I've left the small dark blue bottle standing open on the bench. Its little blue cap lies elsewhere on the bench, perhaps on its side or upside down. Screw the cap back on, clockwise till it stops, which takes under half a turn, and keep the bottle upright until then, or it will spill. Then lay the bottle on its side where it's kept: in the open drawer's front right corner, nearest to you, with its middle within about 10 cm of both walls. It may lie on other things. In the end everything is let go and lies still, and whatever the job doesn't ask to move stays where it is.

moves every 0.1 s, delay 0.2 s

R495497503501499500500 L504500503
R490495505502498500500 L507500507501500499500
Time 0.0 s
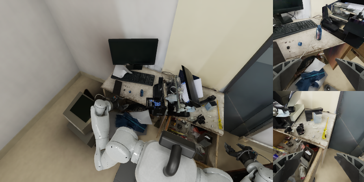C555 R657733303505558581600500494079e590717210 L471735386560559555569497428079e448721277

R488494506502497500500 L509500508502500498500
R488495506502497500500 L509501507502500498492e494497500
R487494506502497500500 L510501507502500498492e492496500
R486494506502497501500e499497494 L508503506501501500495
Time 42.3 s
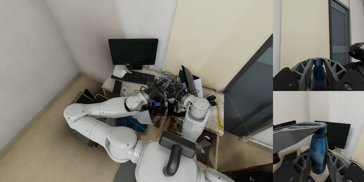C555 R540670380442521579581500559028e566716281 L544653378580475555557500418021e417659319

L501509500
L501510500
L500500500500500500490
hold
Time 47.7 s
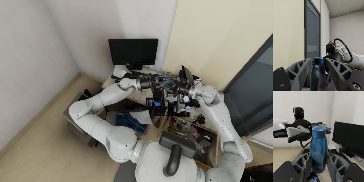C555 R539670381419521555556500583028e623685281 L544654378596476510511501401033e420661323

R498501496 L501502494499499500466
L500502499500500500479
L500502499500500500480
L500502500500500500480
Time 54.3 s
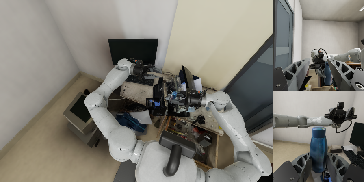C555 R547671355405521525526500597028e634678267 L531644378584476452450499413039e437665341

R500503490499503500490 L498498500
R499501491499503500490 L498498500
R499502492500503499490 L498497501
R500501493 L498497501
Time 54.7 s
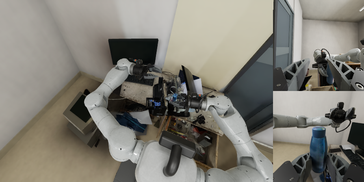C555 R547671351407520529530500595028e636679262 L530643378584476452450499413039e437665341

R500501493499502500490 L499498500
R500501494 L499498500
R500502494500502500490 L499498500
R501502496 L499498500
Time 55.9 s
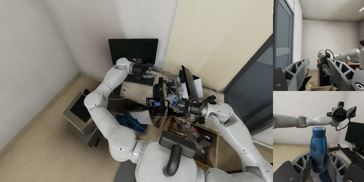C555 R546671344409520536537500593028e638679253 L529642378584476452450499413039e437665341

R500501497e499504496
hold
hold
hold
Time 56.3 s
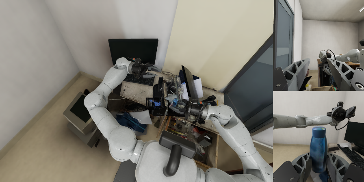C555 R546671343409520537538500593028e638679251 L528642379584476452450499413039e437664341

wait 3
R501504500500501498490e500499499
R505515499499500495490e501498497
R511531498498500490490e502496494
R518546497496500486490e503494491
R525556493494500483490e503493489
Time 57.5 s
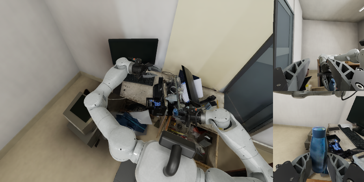C555 R561705338424557532535495593028e640676245 L528642379584476452450499413039e437664341

R564571463485500474490e502489483
R569566457484500475490e502489483
R570557451483500476490e501489483
R570548448483501477490e501490483
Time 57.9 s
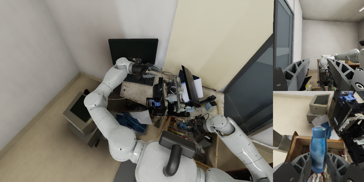C555 R587736323453586516533500594028e641671239 L528642379584476452450499413039e437664341

R566538447484501479490e500490484
R561529448485501481490e500491485
R552520453486502484490e499492488
R542513461488502487490e499494490
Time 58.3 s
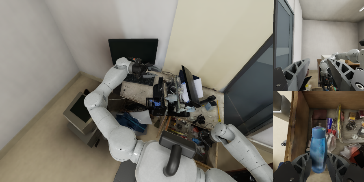C555 R615753302483598495535511593028e641668233 L528642379584476452450499413039e437664341

R531508471492501490490e499495492
R518504482495501495490e499497495
R507501492498501498490e500498498
R503500498
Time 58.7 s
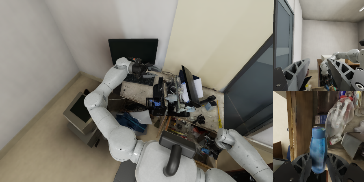C555 R628757290497598482539517591028e641666229 L528642379584476452450499413039e437664341

hold
hold
hold
R501514500
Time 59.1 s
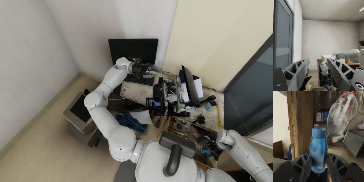C555 R629757289498598482539517590028e641666230 L528642379584476452450499413039e437664341

R500530499
R498538496
R498527496
R498526497
R498533499
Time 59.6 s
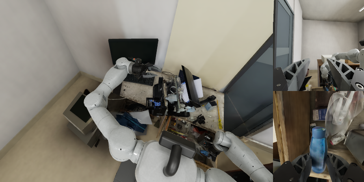C555 R629769289499598483539516590028e640670232 L528642379584476452450499413039e437664341

R497538497
R498527496
R498526496
R499529499
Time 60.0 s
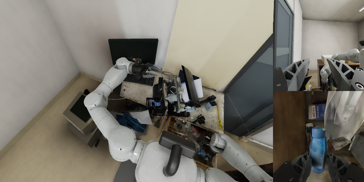C555 R629781289498598483539516590028e640675236 L528642379584476452450499413039e437664341

R497528497
R498523497
R498514497
R498511498
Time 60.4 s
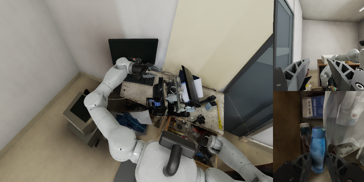C555 R629791289499599483539516591028e638679239 L528642379584476452450499413039e437664341

R499512499
R498512498
R498510498
R498508499
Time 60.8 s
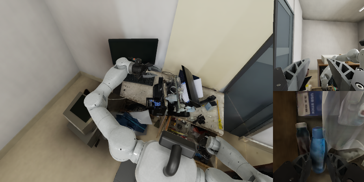C555 R630795289499598483539516590028e638682240 L528642379584476452450499413039e437664341

R499506499
R499505499
R498506499
R498507499
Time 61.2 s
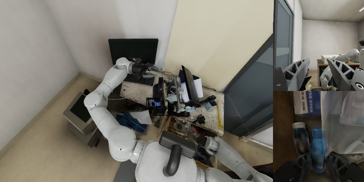C555 R630797289499598483539517590028e637683241 L528642379584476452450499413039e437664341

R498506498
R498504498
R499503498
R499503498
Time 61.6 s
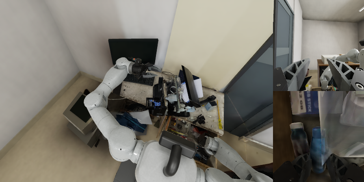C555 R629799289498598483539517590028e637684242 L528642379584476452450499413039e437664341

R499503498
R499502498
R499502498
R499502498
R499502498
R499502498499500500514
R499502498499500500510
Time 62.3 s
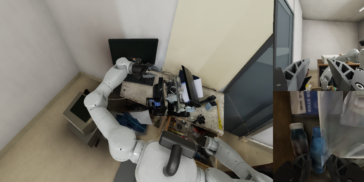C555 R629799289498598483539517590028e637684242 L528642379584476452450499413039e437664341

R499502498500500500506
hold
hold
hold
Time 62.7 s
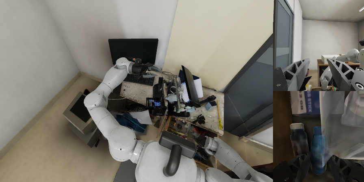C555 R629799289498598482539517590036e637684242 L528642379584476452450499413039e437664341

R500495499
R500489499
R501472500
R501457502
R502447505
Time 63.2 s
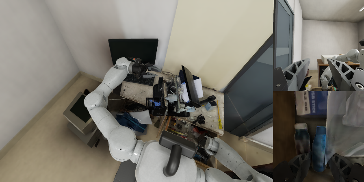C555 R628795288498598481539518590036e638681239 L528642379584476452450499413039e437664341

R502442505
R503440505
R503440505
R502449504
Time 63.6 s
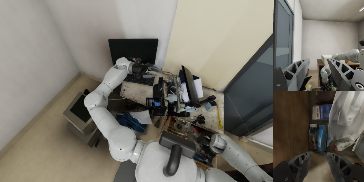C555 R628772288498598481539518590036e640671233 L528642379584476452450499413039e437664341

R502458505
R502477503
R502492503
hold
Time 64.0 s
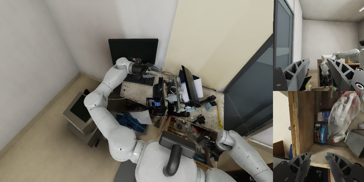C555 R629756289498598482539517590036e641665229 L528642379584476452450499413039e437664341

hold
hold
hold
hold
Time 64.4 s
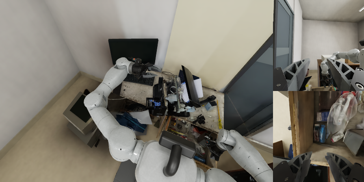C555 R629756289498598482539517590036e641665228 L528642379584476452450499413039e437664341

hold
hold
hold
hold
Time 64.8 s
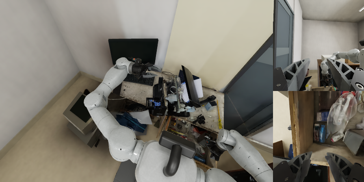C555 R629756289498598482539517590036e641665228 L528642379584476452450499413039e437664341

hold
hold
hold
hold
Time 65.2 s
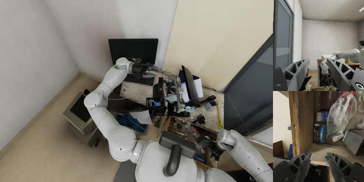C555 R629756289498598482539517590036e641665228 L528642379584476452450499413039e437664341

done
